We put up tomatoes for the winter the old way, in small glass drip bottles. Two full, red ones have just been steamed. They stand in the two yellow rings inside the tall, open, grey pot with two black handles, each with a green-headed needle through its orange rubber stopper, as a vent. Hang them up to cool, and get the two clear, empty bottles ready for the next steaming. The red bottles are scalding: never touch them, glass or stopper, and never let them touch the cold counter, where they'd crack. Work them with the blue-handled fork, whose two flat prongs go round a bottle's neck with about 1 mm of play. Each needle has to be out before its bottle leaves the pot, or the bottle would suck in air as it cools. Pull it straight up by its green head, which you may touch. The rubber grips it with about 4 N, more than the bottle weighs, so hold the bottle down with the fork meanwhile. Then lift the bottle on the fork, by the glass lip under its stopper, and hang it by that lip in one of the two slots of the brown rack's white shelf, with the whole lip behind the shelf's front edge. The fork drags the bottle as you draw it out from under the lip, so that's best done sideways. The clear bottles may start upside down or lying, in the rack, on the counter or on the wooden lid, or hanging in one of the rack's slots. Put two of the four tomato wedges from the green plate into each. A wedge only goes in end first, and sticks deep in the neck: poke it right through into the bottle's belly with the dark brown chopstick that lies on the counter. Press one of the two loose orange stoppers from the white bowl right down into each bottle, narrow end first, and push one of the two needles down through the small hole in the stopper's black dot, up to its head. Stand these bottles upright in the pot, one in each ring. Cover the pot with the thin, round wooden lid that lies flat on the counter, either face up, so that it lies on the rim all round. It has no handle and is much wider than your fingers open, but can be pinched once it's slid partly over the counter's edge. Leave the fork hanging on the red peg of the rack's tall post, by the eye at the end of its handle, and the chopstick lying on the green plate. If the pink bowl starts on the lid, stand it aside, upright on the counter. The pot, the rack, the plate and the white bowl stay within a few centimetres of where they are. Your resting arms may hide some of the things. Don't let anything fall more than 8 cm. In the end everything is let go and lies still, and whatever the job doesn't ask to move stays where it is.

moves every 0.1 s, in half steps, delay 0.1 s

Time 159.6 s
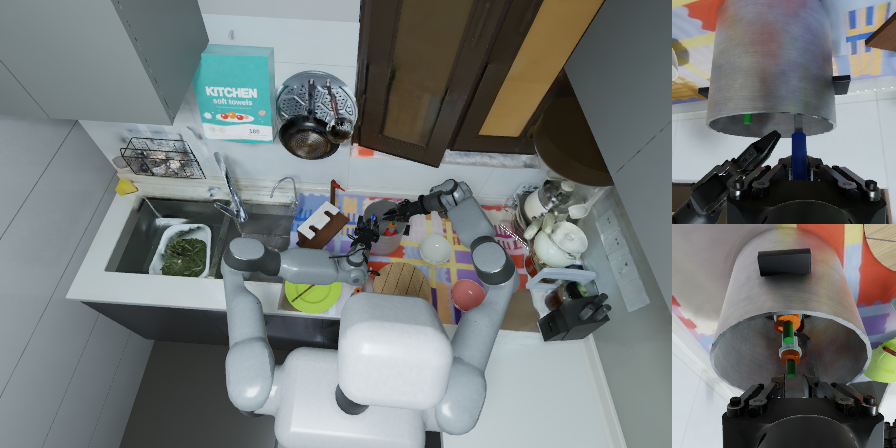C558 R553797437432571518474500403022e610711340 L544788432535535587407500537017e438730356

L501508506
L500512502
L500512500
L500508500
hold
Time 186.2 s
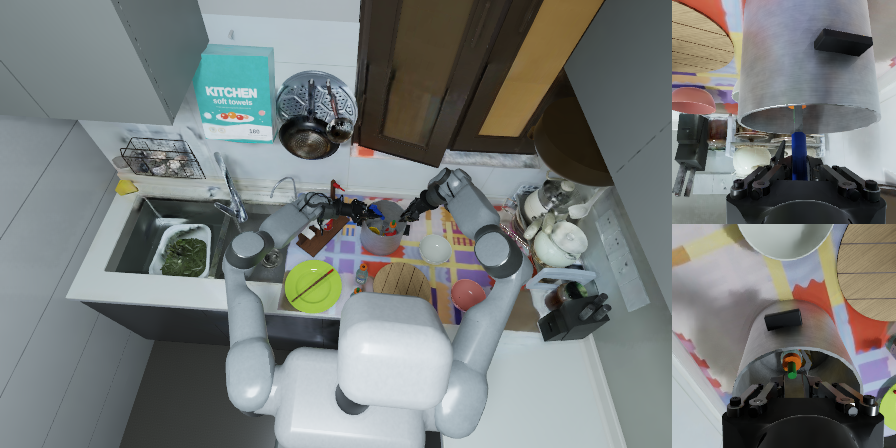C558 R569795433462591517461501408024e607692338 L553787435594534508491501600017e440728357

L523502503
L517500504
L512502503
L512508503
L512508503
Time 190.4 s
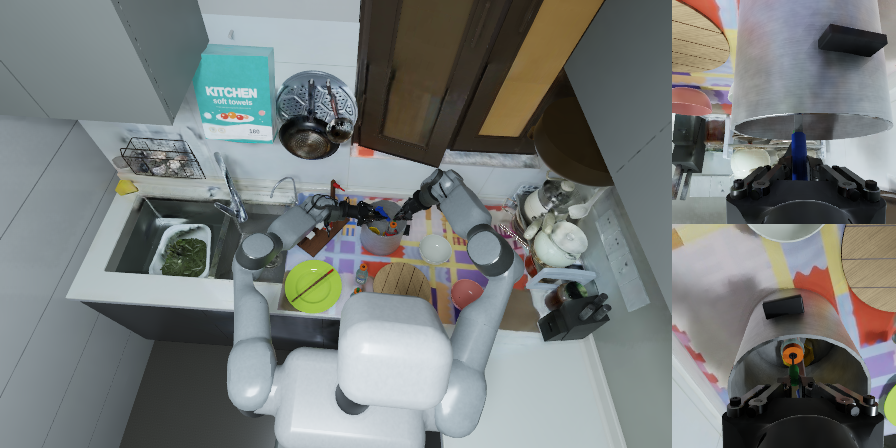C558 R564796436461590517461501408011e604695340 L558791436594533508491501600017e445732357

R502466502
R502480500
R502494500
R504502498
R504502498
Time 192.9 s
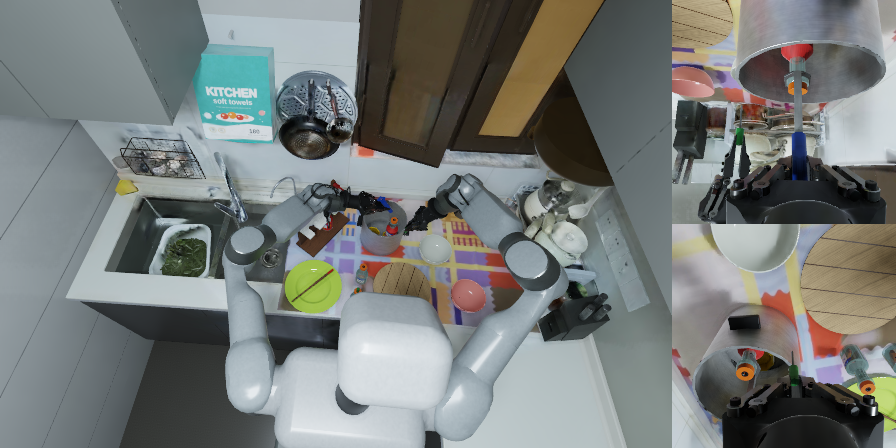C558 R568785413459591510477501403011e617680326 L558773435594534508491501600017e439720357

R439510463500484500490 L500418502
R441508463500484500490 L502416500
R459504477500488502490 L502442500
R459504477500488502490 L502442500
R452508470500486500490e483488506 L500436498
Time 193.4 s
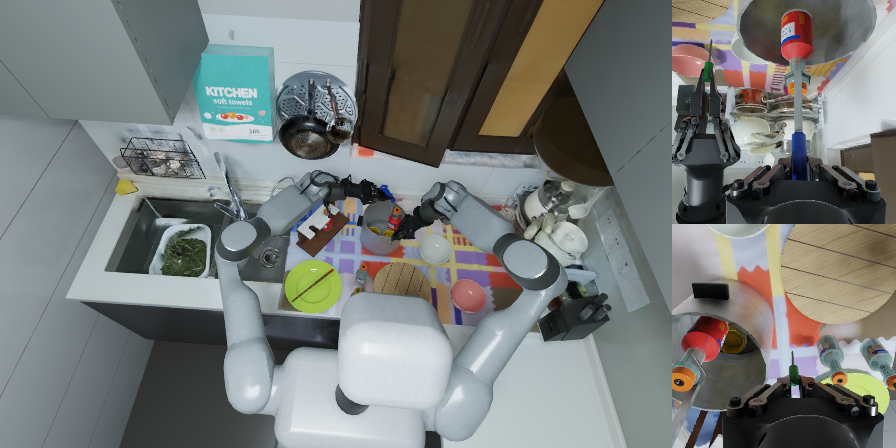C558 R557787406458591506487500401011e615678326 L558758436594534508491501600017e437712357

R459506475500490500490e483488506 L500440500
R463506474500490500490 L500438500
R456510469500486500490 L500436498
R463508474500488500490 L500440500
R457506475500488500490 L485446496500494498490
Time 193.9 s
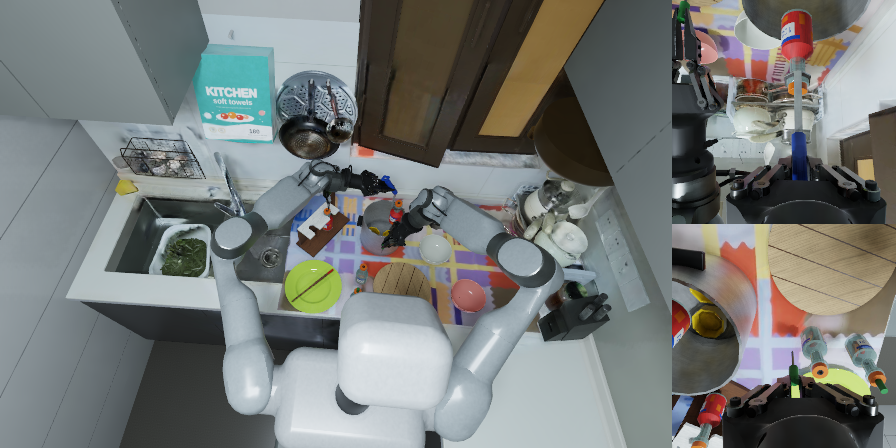C558 R547789398458591501497500400011e612676327 L558743436594533509491501600017e433706355

R448510468500486500490 L470452487498488498490
R437510459498482502490 L453452479502486498490
R438512457498482502490 L448466470502486498490e427466461
R450524466500486500490 L442482467500486500490e428472456
R458532473500488500490 L442484467500488500490
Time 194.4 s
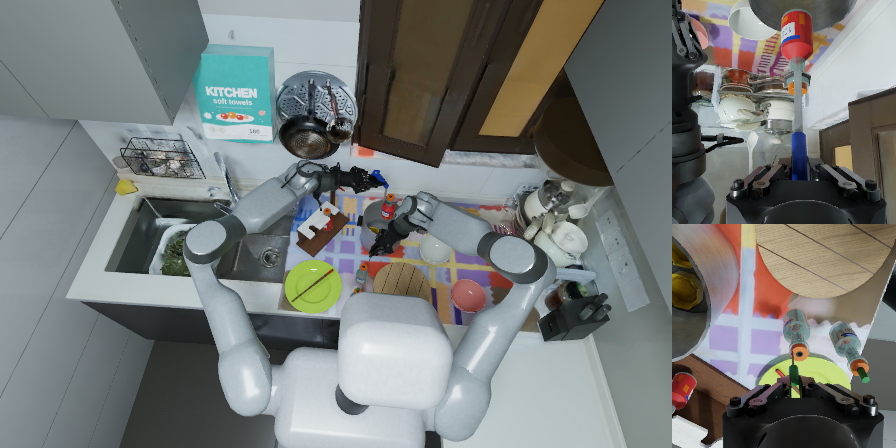C558 R535792391458591496509500400011e609676329 L545736433592534522476501597017e419700347

R478522483498492500490 L442486469500488500490
R489508493 L442490469500486500490
R494500501 L442496469500486500490
R494500501 L442502467500486498490
R496500498 L444512469500486498490
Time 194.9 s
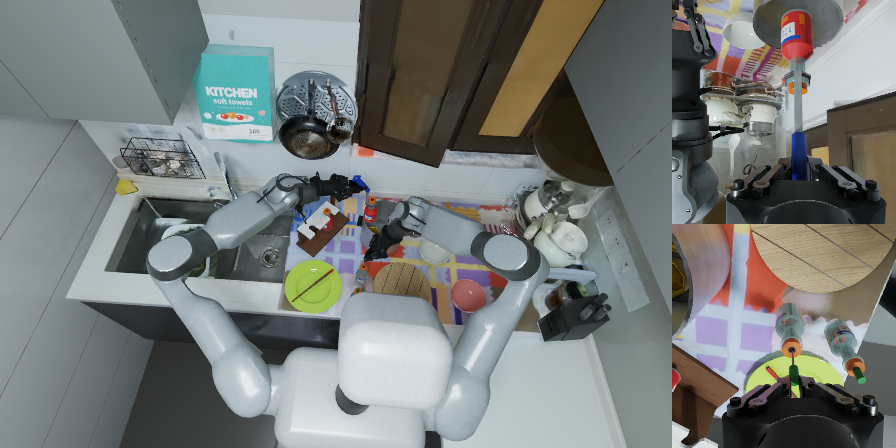C558 R532795388458591494512499401011e607677331 L528735427587534535463501593017e402699335

R496498498 L446520470498486500490
R496498500 L450528472500486500490
R496498500 L452532474500486500490
R496498500 L457542475500486500490
R496498500 L459546477500486500490
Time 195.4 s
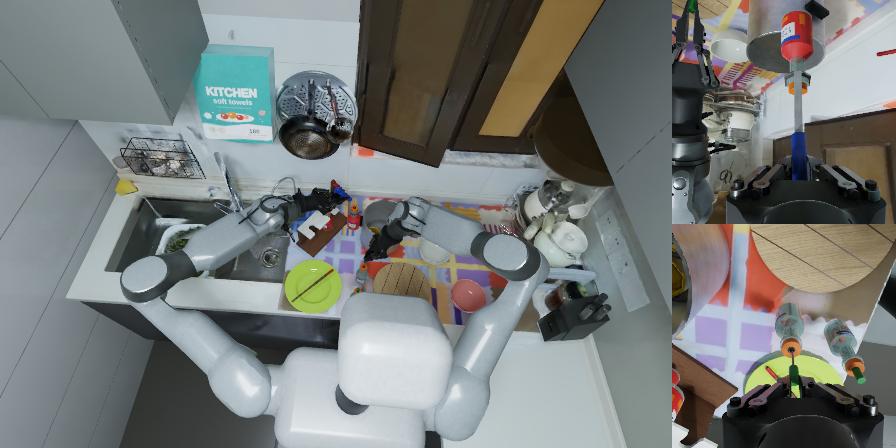C558 R532795388458591494512499401011e607677331 L514743422581534547449501586017e391703324

R496498500 L461550477498486498490
L461548479500484498490
L461550479500484500490
L461550477498486500490
L461548479500486498490
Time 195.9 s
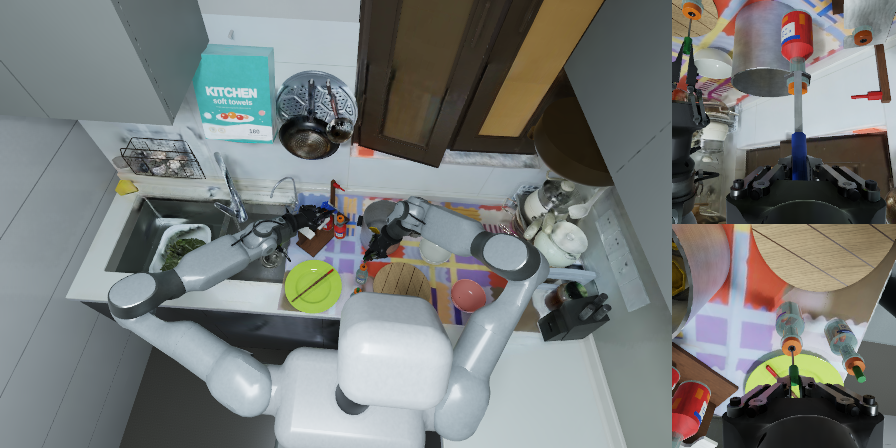C558 R532795388458590494513499401011e607677331 L503756418573535559437501578017e385708315

L461548480500486498490
L480530484498492500490
L482524488500494500490
L479522490502492500490
L474532489498490498490
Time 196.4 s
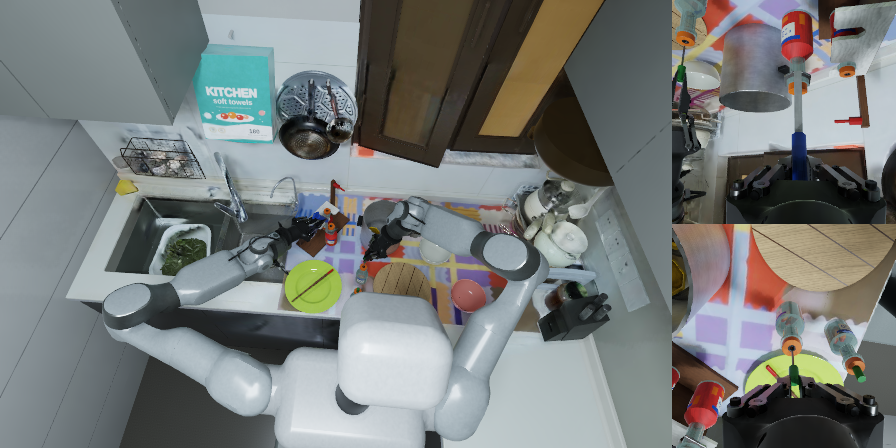C558 R532795388458590494513499401011e607677331 L495765415567535566430501571017e382711310

L489516489
L492514497500496500490
L492512501
L494514501
L494510503502498498490
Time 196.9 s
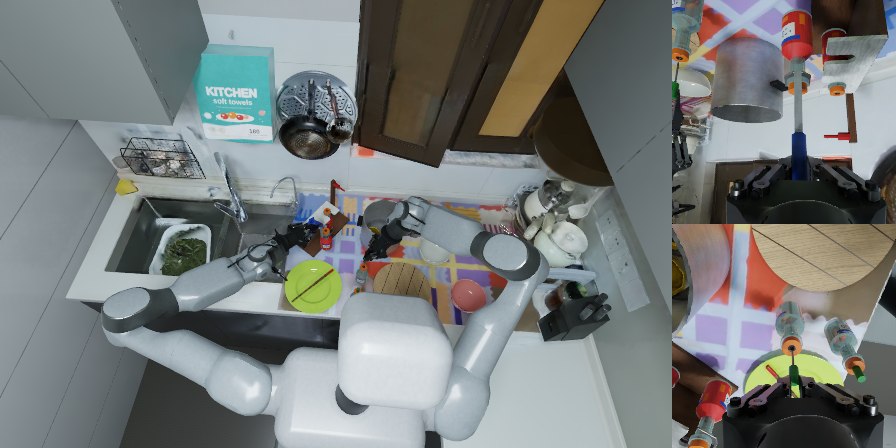C558 R532795388458590494513499401011e607677331 L492770414565535568427501569017e381713308

L494510503
L496508500
L496506502
L496506502500498500490
L496508500
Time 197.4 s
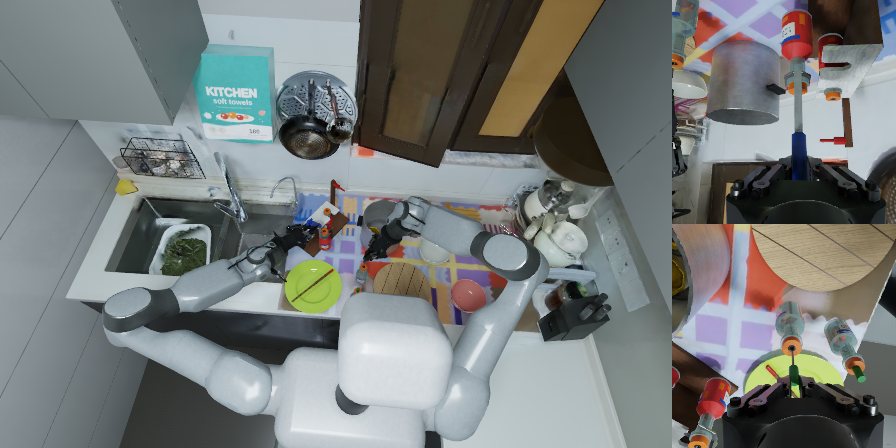C558 R532795388458590494513499401011e607677331 L490773415563535569426501567017e381713308

hold
hold
L502496500
L502496500
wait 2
R498502500 L495496505
L487496510498502502490
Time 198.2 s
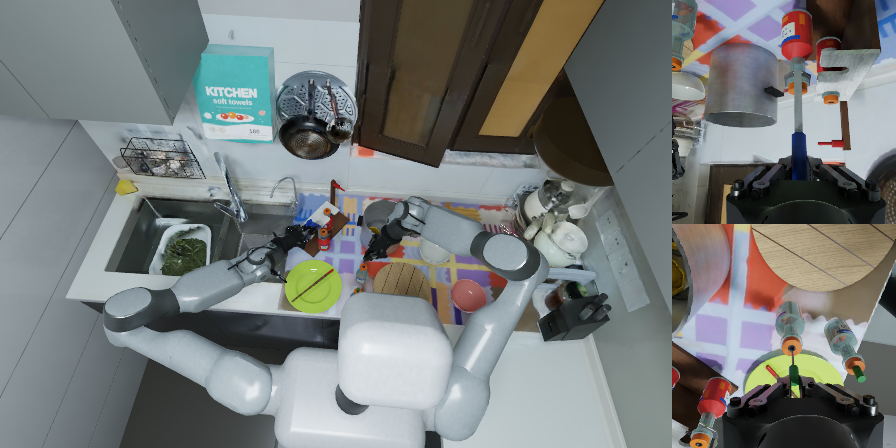C558 R532795388458590494513499401011e607677331 L490773414564535569426502568017e381713308

R498504500 L478496519
R498506500 L476494521
R500504500 L476498519
L478500519
L478500521
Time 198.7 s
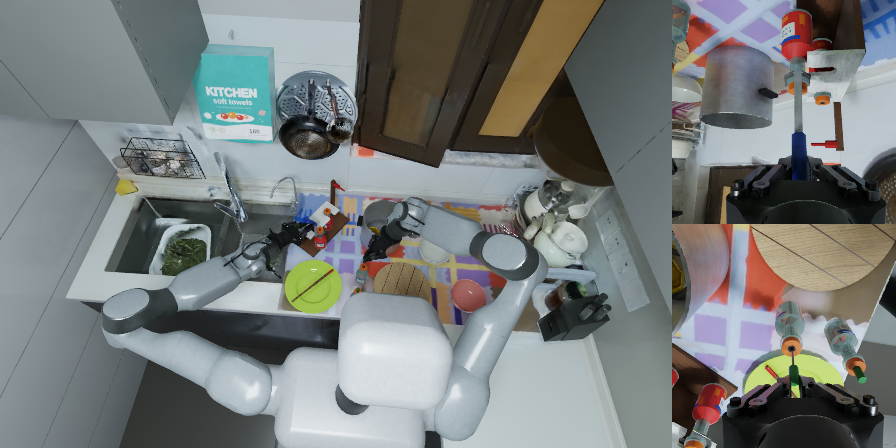C558 R531796388458590494513499401011e606677331 L486773418564536568427501568017e381713308

L478500519
L478498519
L478498519
L480500519
L480502519
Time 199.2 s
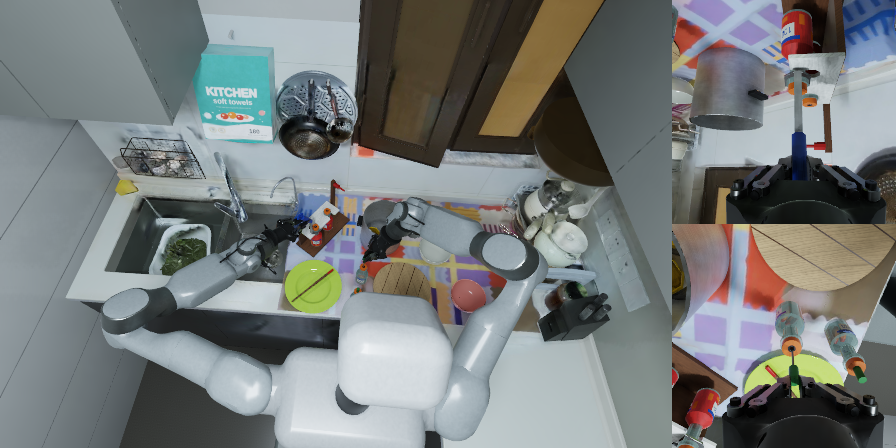C558 R531796388458590494513499401011e606677331 L481774422564536568427501568017e381713308

L489506511
L495512505
L495510495
L487506490
L484502486
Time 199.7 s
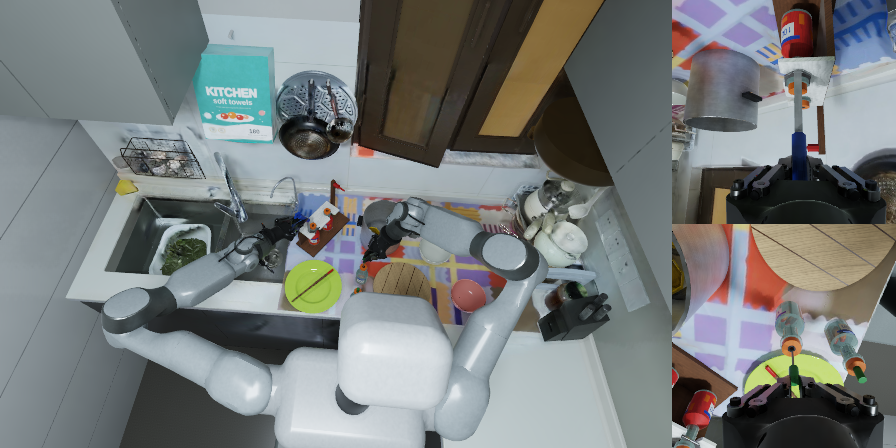C558 R531796388458590494513499401011e606677331 L479775422564536568427501568017e380714307

L486500486
L486500484
L486500484
L486502486
L489500489
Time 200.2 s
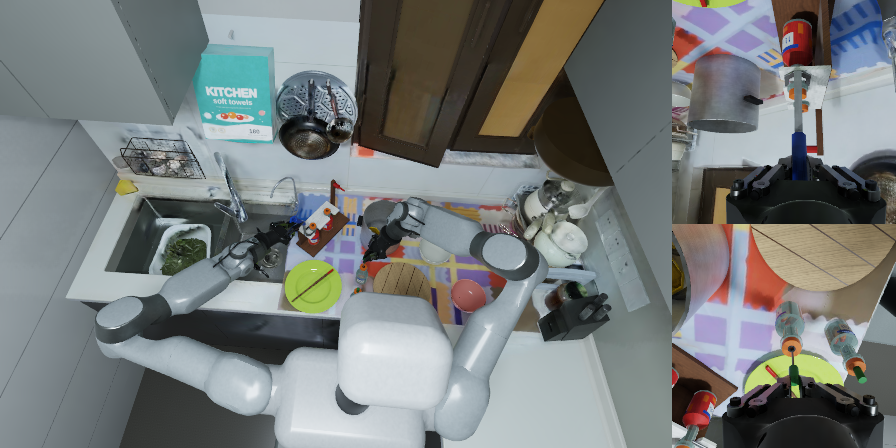C558 R532796388458590494513499401011e606677331 L475775418564536568426501568017e378714302

L491500491
L495500495
L495502495
L493504493
L491504493
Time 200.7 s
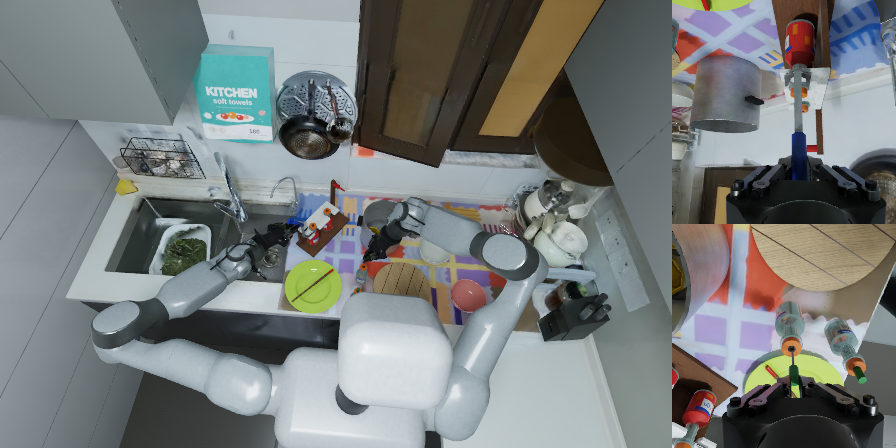C558 R532796388458590494513499401011e606677331 L474775417564535569426501568017e378715299

L491504491
L493504495
L498504496
L500504498
L498504498
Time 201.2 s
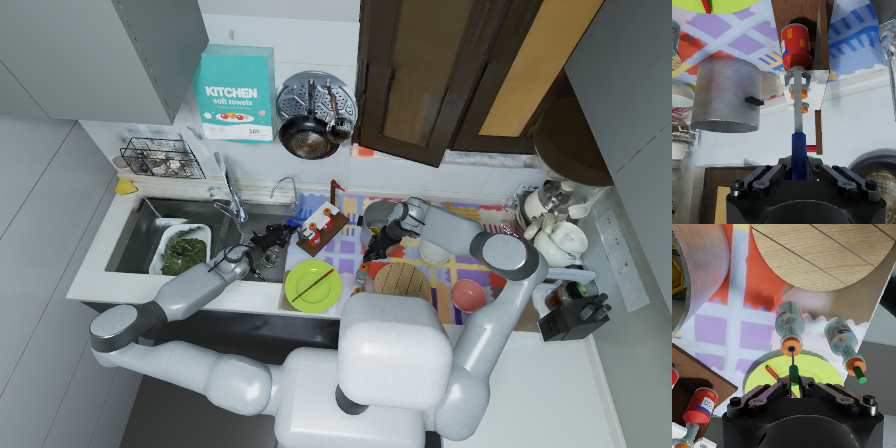C558 R532796388458590494513499401011e606677331 L473775416564535569427501568017e377715298

L498504500
L498504500
L498504500
L498504500
L498504500
L498504500
hold
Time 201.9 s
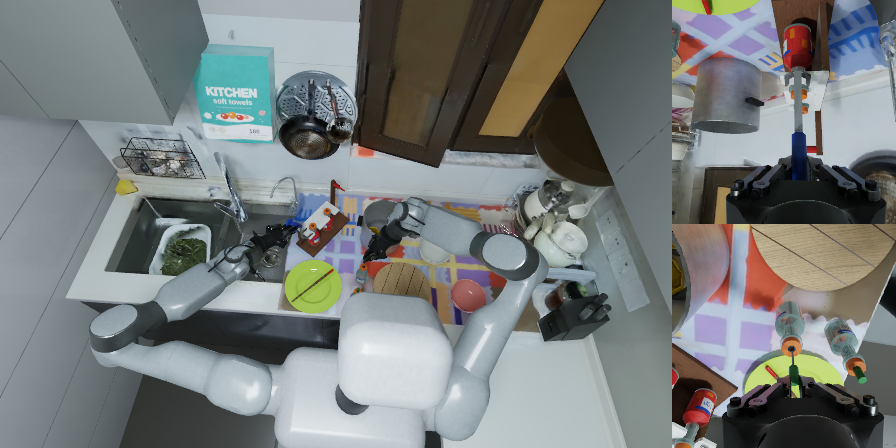C558 R532796388458590494513499401011e606677331 L473775416564536569426501568017e377715298

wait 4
R500502502
hold
R500506502
R500510502
R500512500
R500512500
R500508500
R500504500
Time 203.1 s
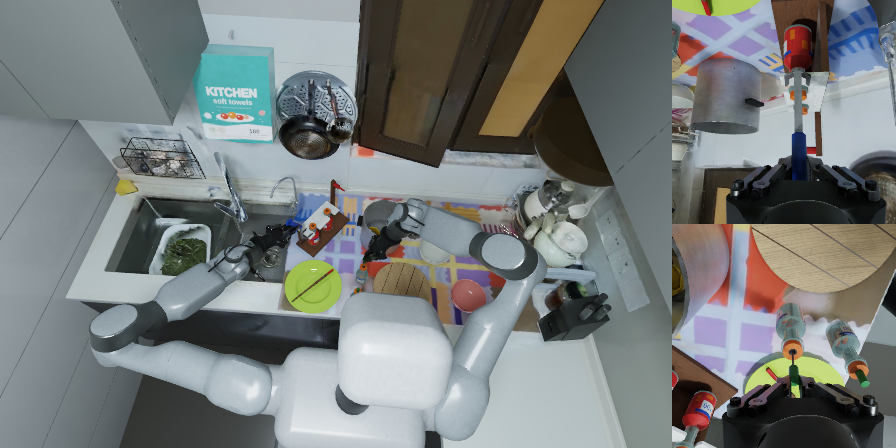C558 R532798388458590494513499401011e606678332 L473775416564536568426501568017e377715298

hold
hold
R498508500
R498514500
R500518500
R502518500
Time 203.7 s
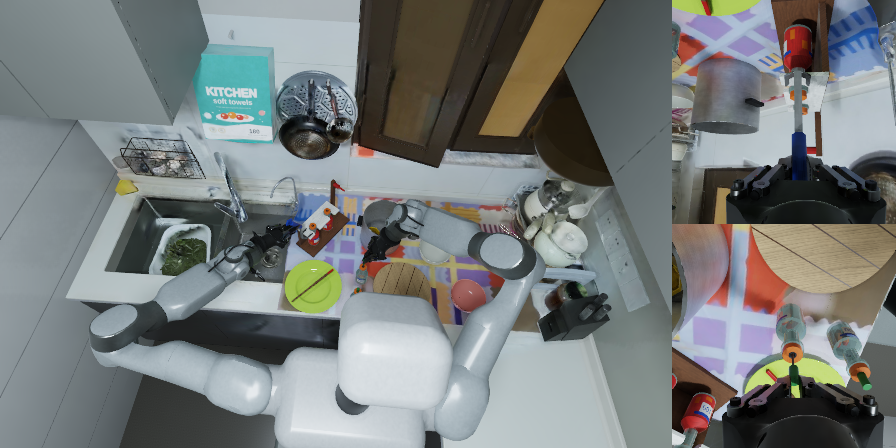C558 R531800389458590494513500401011e606679333 L473775416564536568426501568017e377715298

R502520498
R500520498
R502518500
R502516500
R502512500
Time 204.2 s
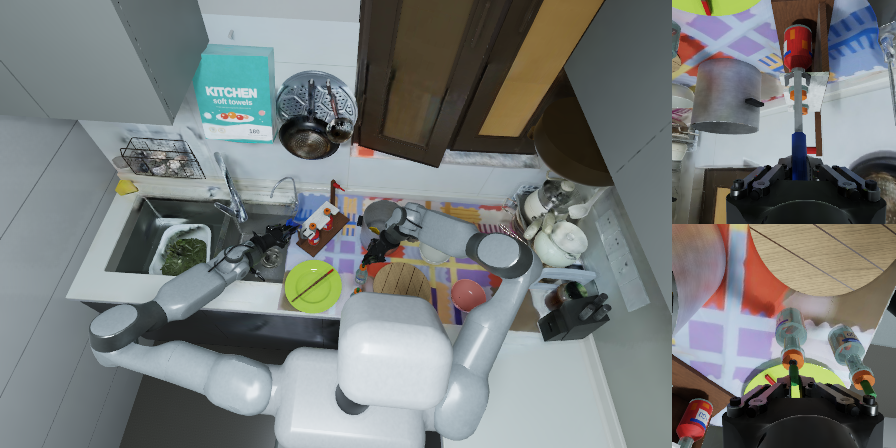C558 R531804389457590494513500401011e606681334 L473775416564536568426501568017e377715298

R502512500
R502512500
R502512500
R502512500
R502508500
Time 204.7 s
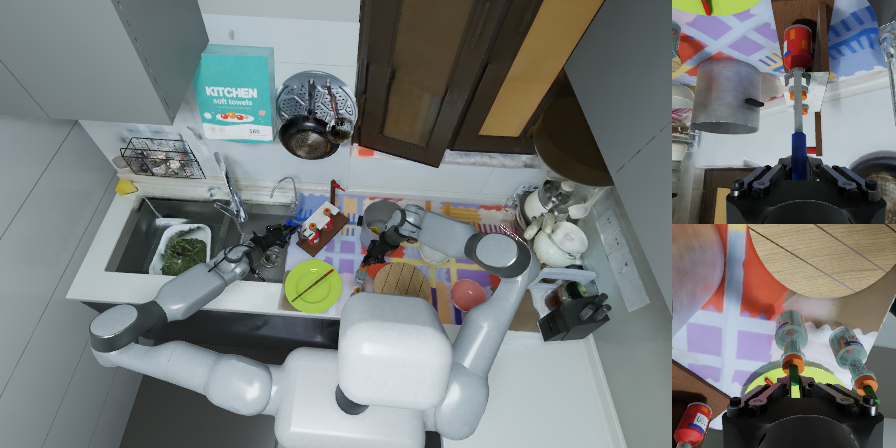C558 R531806389457590494513500401011e606683335 L473775416564536568426501568017e377715297

R502504500
R502504500
R502504500
R502504500
R502504500
R502504498
R502504498
R502504498
R502504498
R502504498
R502504498
R502504498
R502504498500502500540 L505484489
R502504498500502500540 L510470479
R502502496500500500538 L525468471
R500498500500500500519 L538480465
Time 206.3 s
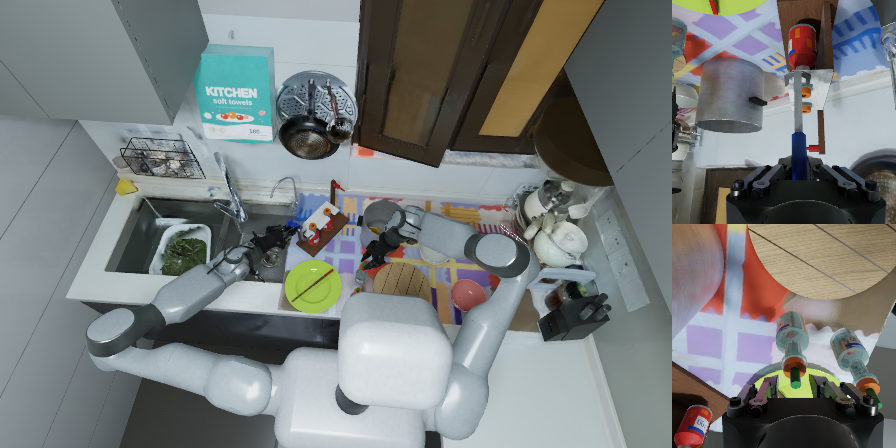C558 R532807389458590495512500401049e606683335 L474772413563536569426501567017e376715295

R500498500500500500507 L543490458
L541492457
L542500463
L542508467
L542514497498500502490
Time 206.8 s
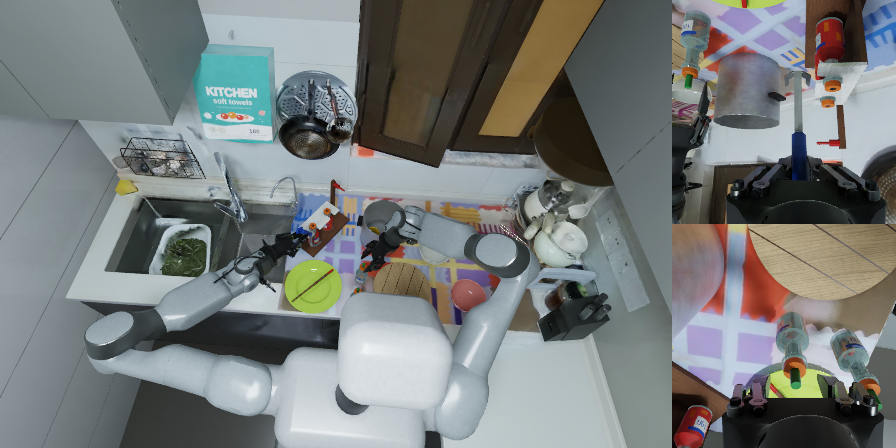C558 R532807389458590495512500401056e606683335 L485771404563536569426501567017e377715297

L537518526496500502490
L533518540497500504490
L528518545497498504490
L529516543
L530518545496500502490
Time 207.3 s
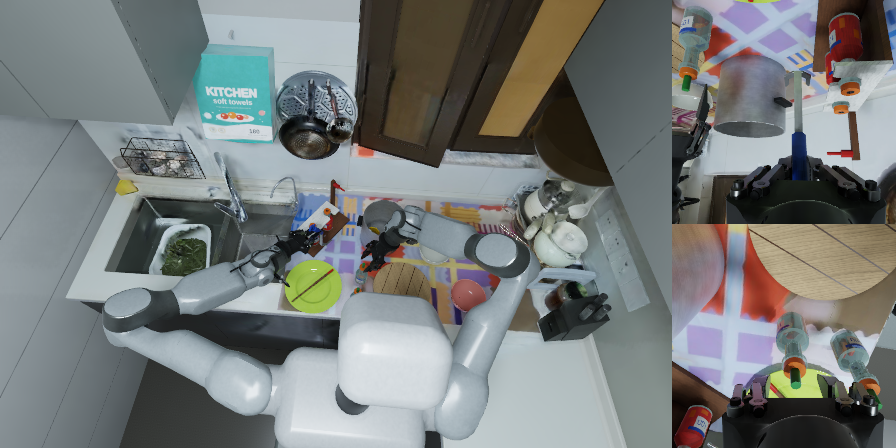C558 R532807389458591495512500401056e606683335 L494776412562540567426501567017e383713311

L528518545496498502490
L528516545498498504490
L529518543497500504490
L530516545
L530516547498498502490
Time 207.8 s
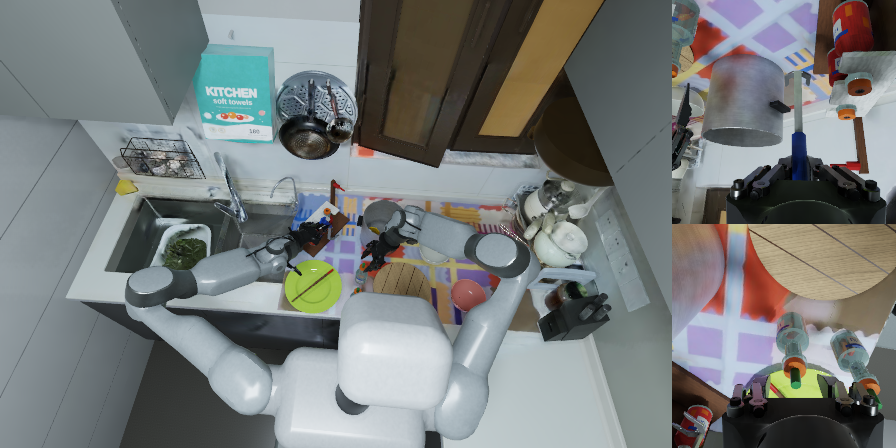C558 R532807389458591495512500401056e606683335 L502781423561545566426502567017e391712325

L530518545496498502490
L530516545497498504490
L528516545
L530518545498498504490
L528518545497498504490
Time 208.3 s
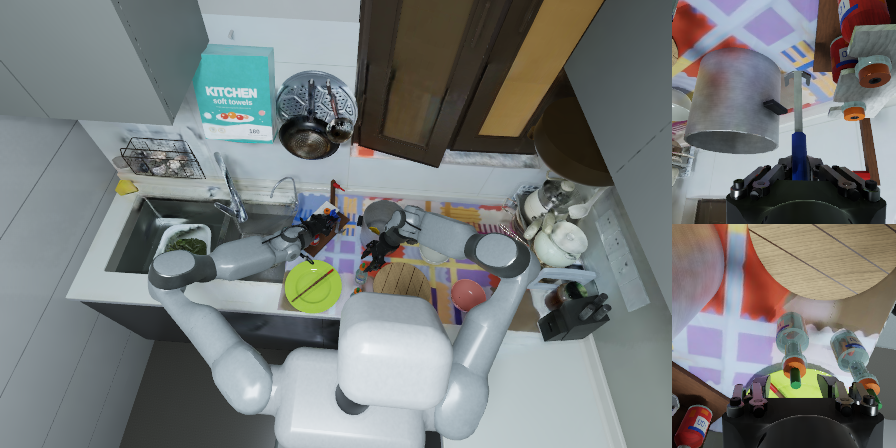C558 R532807389458591495512500401056e606683335 L510787433558549565425502566017e402713337

L530514547
L528516547498498502490
L528520545497498504490
L530516545497498504490
L530514545
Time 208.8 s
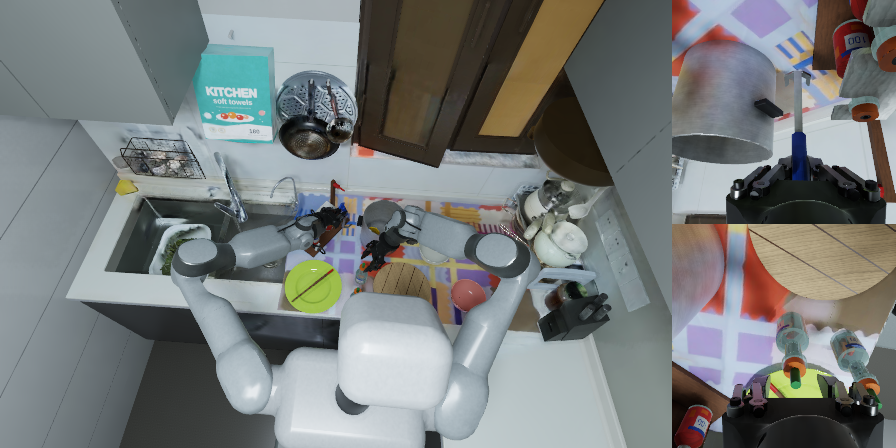C558 R532807389458590495512500401056e606683335 L518791444556553564424501565017e413715346

L530516545498498502490
L528520545497498504490
L528516547
L514508531498498502490
L499510528
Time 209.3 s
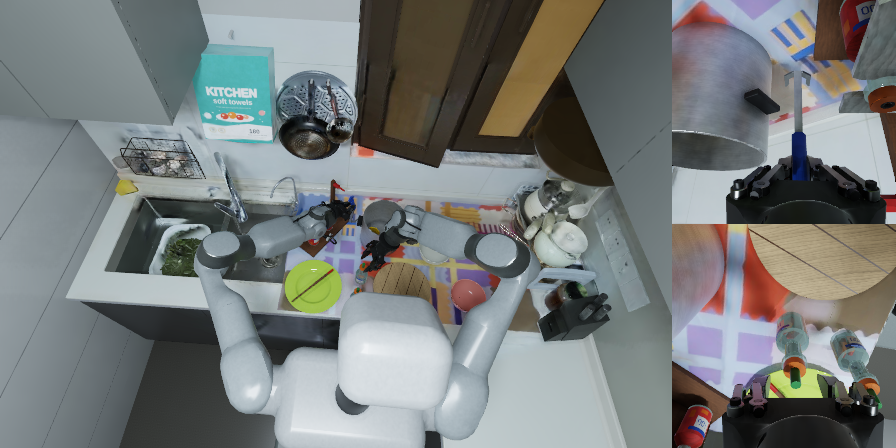C558 R532807389458590495512500401056e606683335 L526796453554556563424501565017e425717352

L498510532498500502490
L498514532
L496506521
L490506513
L487506510
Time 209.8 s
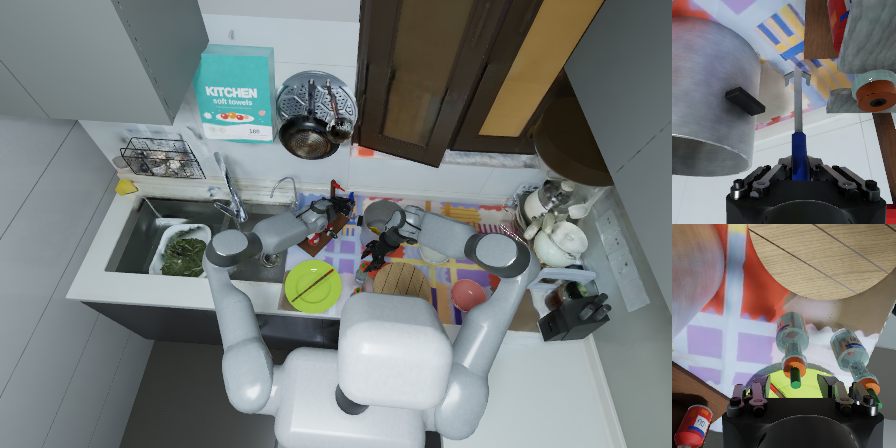C558 R532807389458590495512500401056e606683335 L525798459554557562424501565017e428719354

L485506512
L487506510
L489504509
L491504507
L491504507
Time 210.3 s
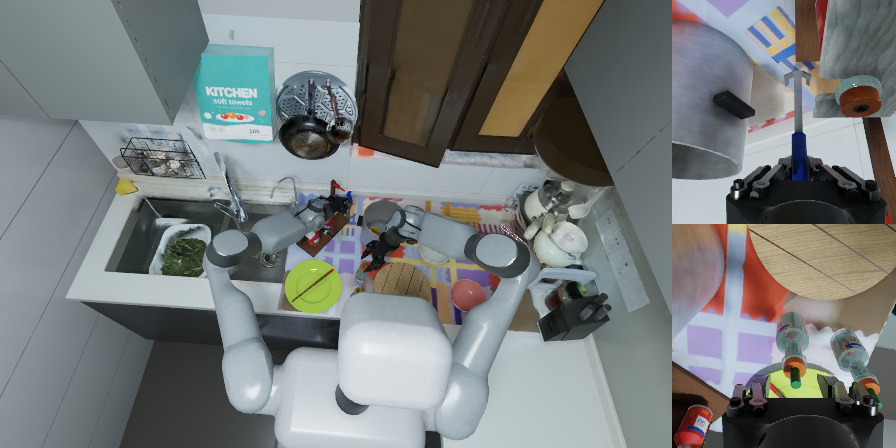C558 R532807389458590495512500401056e606683335 L523799461553557562424501565017e428719354

L491502507
L493502505
L497502504
hold
hold
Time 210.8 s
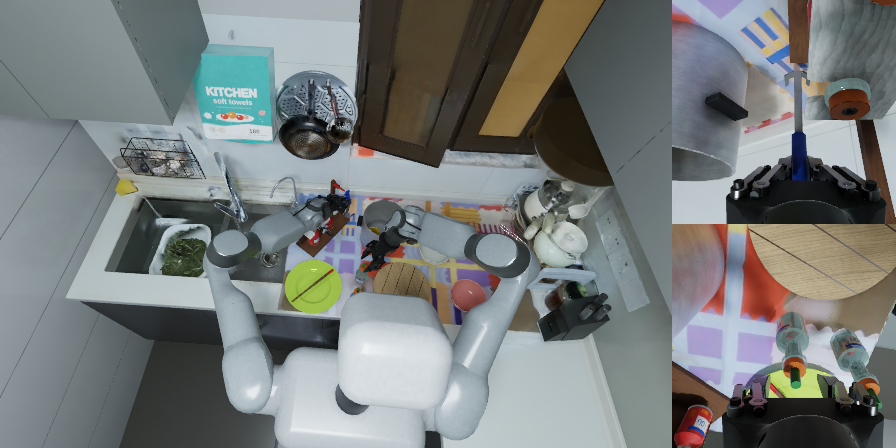C558 R532807389458590495512500401056e606683335 L521800462553557562424500565017e429720354

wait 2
R504520498500504498500 L496498502498500500490
R506538497502506496500 L495498505496498500490
R505540493 L493496507
R501530492 L493494509
R496524497 L491494509
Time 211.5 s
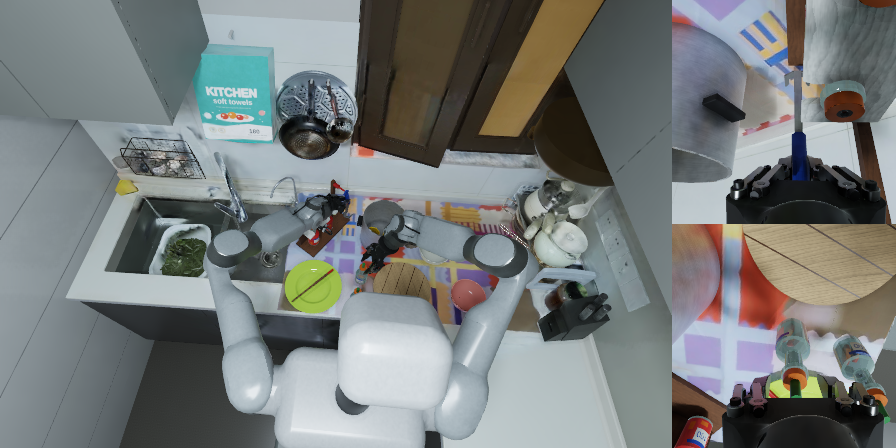C558 R532812388459591497509500400056e605685336 L520800463553558562423501564017e429720354

R498516498500500500465 L487496512
R500508500500500500465 L487496512
R502504502502500500475 L485498512
R502504502502500500489 L485500510
R502504502500500498489 L489500507
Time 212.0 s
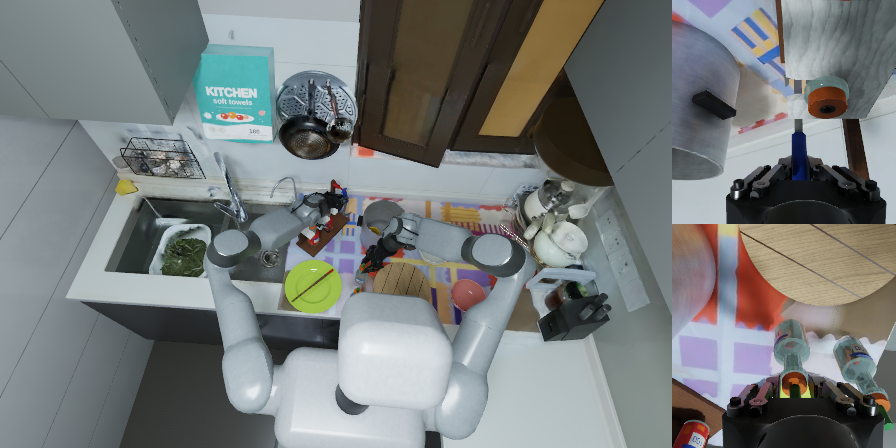C558 R531814388459591497509501400032e605686336 L518800465553558562423501564017e429720354

R502504502500500498489 L489500507
R502504502 L489502507
L489502507
L491504505
L491506505
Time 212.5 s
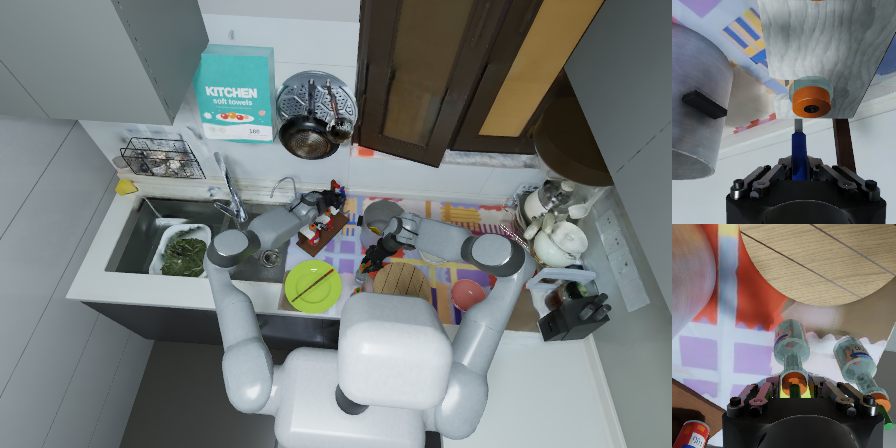C558 R531814388459591496509500400032e605686336 L516800467553558562423501564017e429720354

L494504503
hold
hold
hold
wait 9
R502474504500502500490 L500500500500500502520
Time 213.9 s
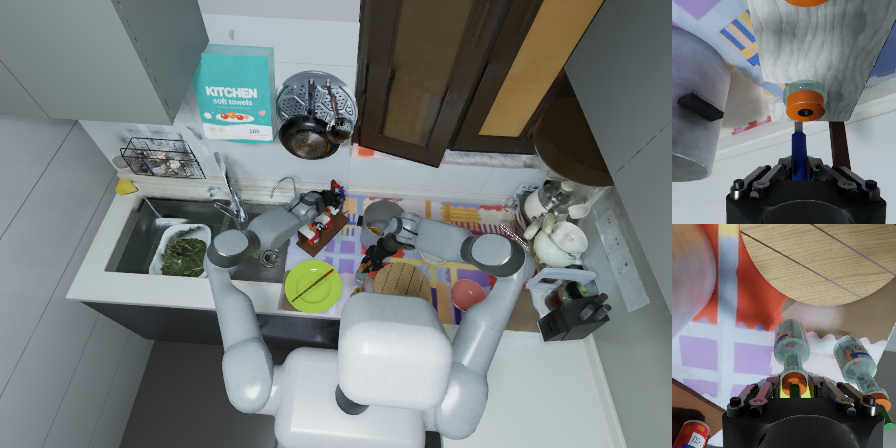C558 R531814388459591496510500400032e605685336 L516800467553558562423501564017e429720354

R503444506500504500490 L500500500500500502520
R502424520502510502490 L500500500500500500516
R504424534502512502490
R506430535502512502490
R505430542502512502490
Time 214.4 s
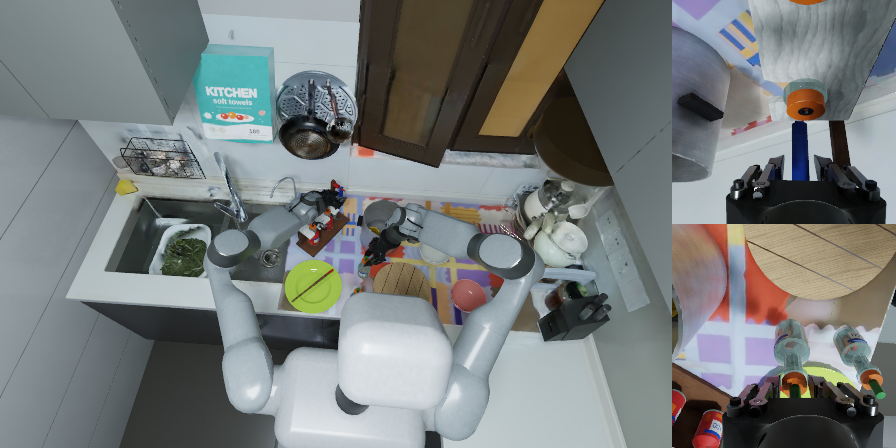C558 R534800392460592499501500400032e606679332 L516800467552558562423501564035e429720354

R505428544502514502490
R505432544502514502490
R505432542502512502490 L489490489
R507430543502512502490 L479478476
R505430542502512502490 L477470475
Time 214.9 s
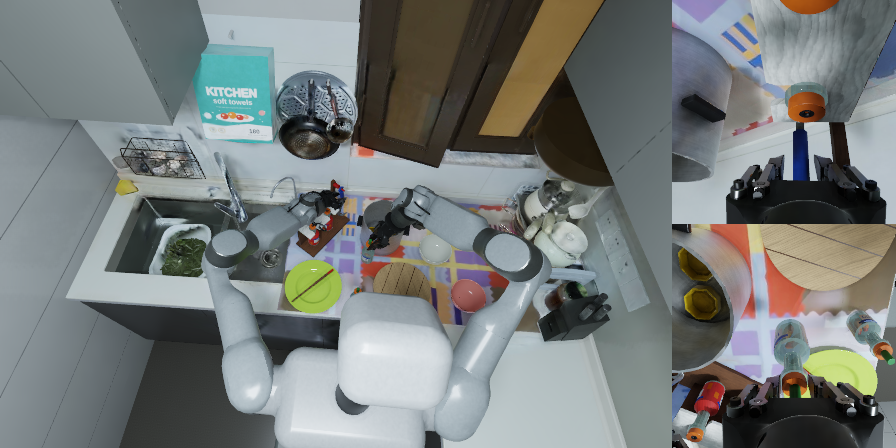C558 R536785402460592504489500401032e606674330 L513798465552558562423501564035e425718352

R506424550502514502490 L476460465
R509418555502516502490 L468450455
R509428561504516500490 L468446451
R509444561504512500490 L478448448
R503468538502506502490 L491470463
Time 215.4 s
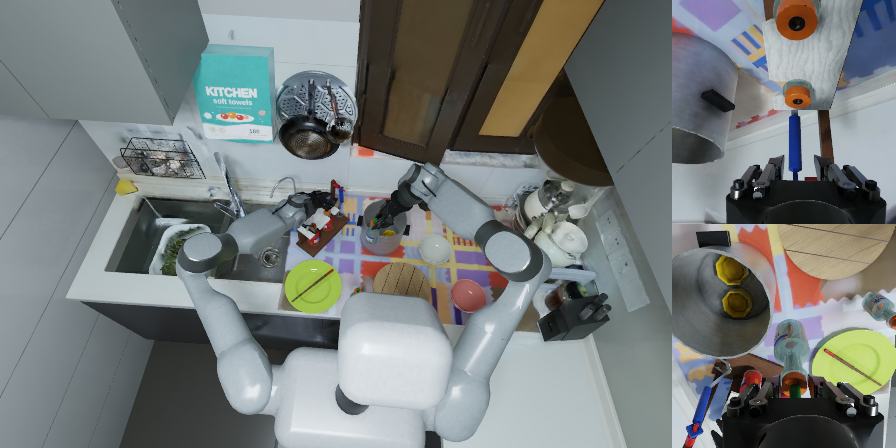C558 R540769415461592510476501403032e603671329 L505787455552558562423501564035e413711345

R505482544500508502490 L495482458
R509486555498512502490 L493490440
R515490571502514500490 L493492428
R517500571502512500490 L501496423
R514508569500512500490 L505500423497498490500
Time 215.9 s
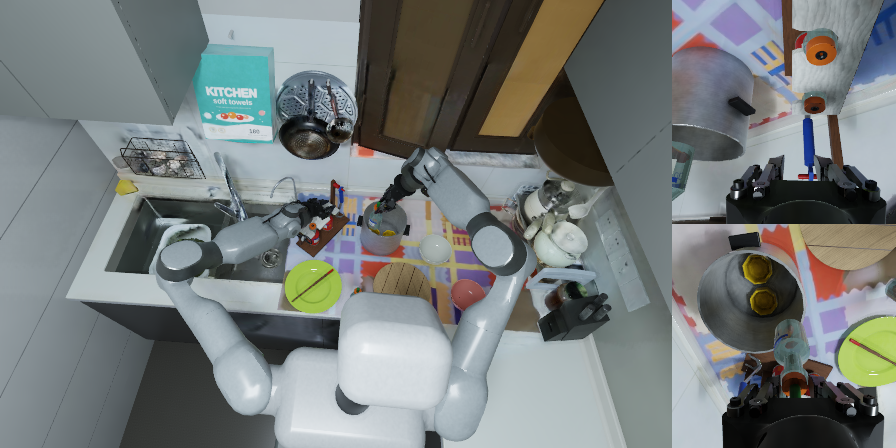C558 R543767429462591514466501406032e597675335 L503784441552558562423501563035e403709338

R515512571500514500490 L503502425494492481500
R508532551500510502490 L501510425493488479500
R506552532500508502490 L505514425493488477500
R501568512 L507520423491490475500
R496570502 L503524427491490475500
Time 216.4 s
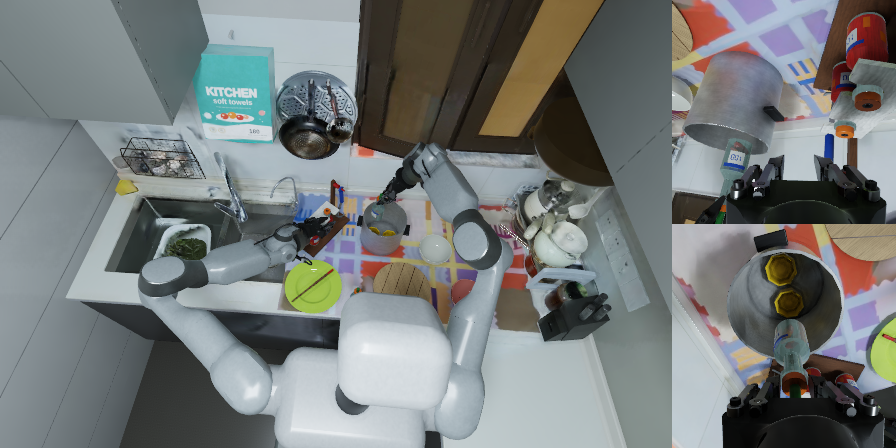C558 R546776440464591518458501409032e592685341 L503786423556551565419520555035e394714329

R494570499 L504526429493490475500
R496572497 L504528429491490477500
R496572497 L501532427489490477500
R496570497 L502530429491490475500
R496568497 L501534427491492475500
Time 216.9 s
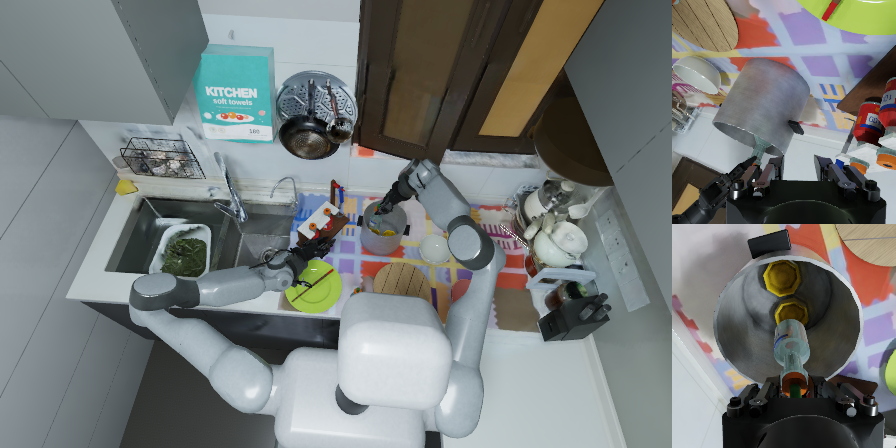C558 R546795440464591518458501409032e592694344 L503792407560541568421542544035e388721321

R498564498 L501534427489492475500
R496536500 L500532430489492475500
R494508501 L502530429489494475500
R495492505 L502532429489494475500
R494492503e510508499 L500532432489492475500
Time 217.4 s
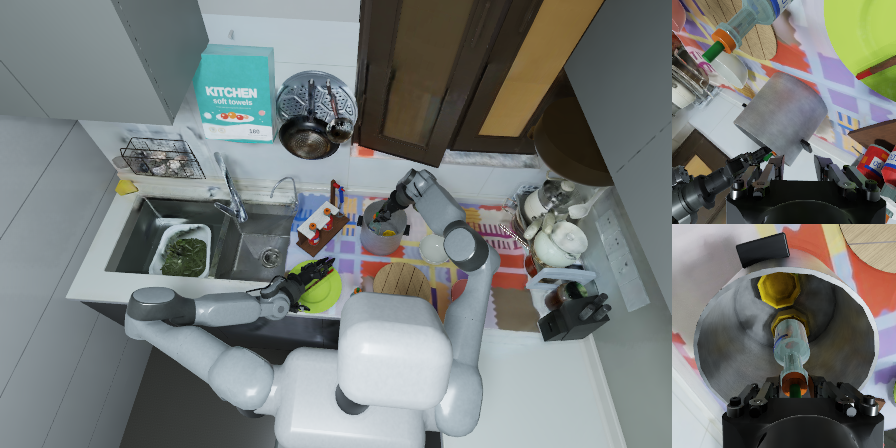C558 R546804439464592517458500409032e592699346 L503799389564532570431563535035e385728314

R494492503e512508499 L500532430489494475500
R494494501 L500532430489494475500e490540465
L498534432489494475500e491544461
R498496500 L498530432489494475500
R498496500 L498530436489496475500
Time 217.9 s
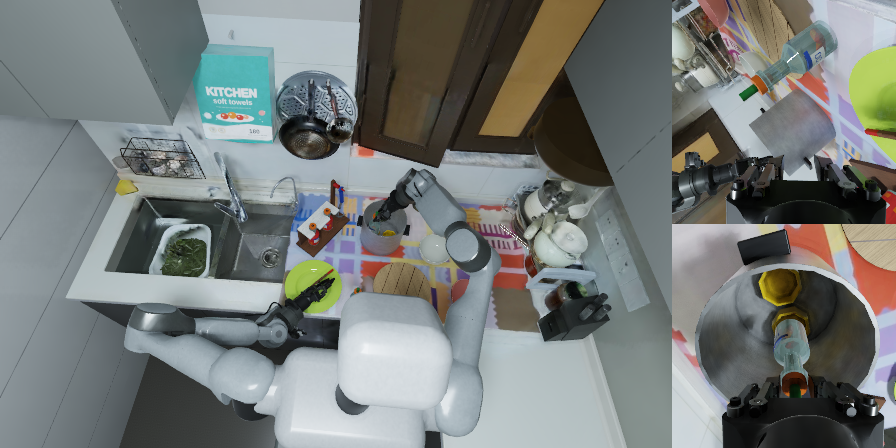C558 R546803440463591517458501409032e594700346 L504806372567523571446580525035e383737306

L496530436489496475500
L495532438489494475500
L494532436487494475500
L494532436487496475500
L496530436489496475500
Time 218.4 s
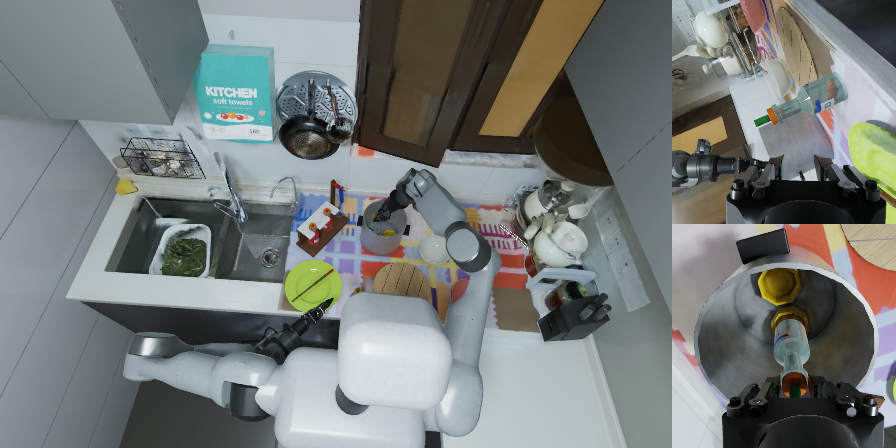C558 R546803440463591517458500409032e594700345 L503813355569513571467593515035e382748292

Re510508499 L498532436489498475500
Re510510499 L498532436489498475500
L498522464492500487500
L500520466493500489500e504518465
L500516464494500485500e505522459
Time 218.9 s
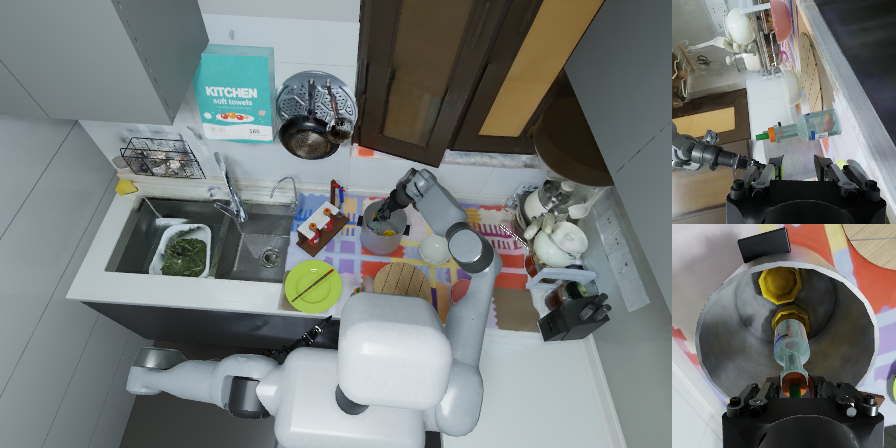C558 R546803440463591518458501409032e595701345 L503818342570506571484598507035e384755284

L497524458492500485500
L495514478497498490500
L500510482497500494500
L502508482497500492500
L500510482497500492500e504510469
